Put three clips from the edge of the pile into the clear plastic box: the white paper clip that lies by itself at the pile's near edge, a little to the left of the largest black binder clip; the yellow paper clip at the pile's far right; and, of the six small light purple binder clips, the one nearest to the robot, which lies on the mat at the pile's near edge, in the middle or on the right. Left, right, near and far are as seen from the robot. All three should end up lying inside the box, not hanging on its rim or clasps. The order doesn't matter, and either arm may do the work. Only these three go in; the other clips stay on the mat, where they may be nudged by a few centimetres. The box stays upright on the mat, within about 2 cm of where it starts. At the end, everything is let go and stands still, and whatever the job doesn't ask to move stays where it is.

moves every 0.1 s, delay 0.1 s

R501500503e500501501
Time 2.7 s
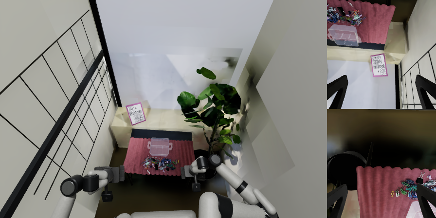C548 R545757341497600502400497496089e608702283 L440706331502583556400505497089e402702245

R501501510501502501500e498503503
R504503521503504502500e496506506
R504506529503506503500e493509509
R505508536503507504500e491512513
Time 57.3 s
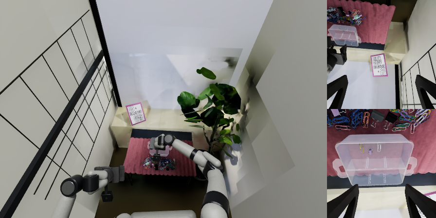C548 R493761395498595531400496507059e562692326 L440706331502583556400505497089e402702245

hold
hold
hold
hold
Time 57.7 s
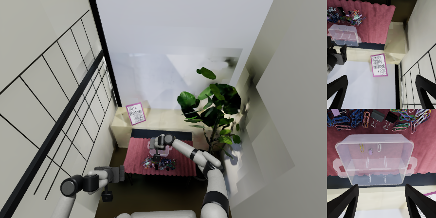C548 R493761395498595531400496507059e562692326 L440706331502583556400505497089e402702245

hold
hold
hold
hold
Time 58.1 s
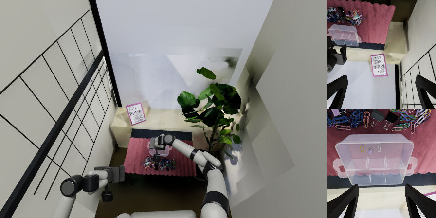C548 R493761395498595531400496507059e562692326 L440706331502583556400505497089e402702245

hold
hold
hold
hold
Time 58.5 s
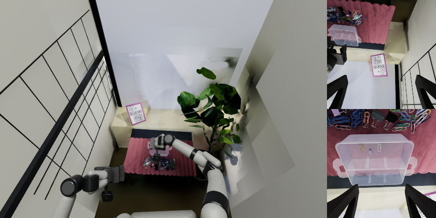C548 R493761395498595531400496507059e562692326 L440706331502583556400505497089e402702245

done
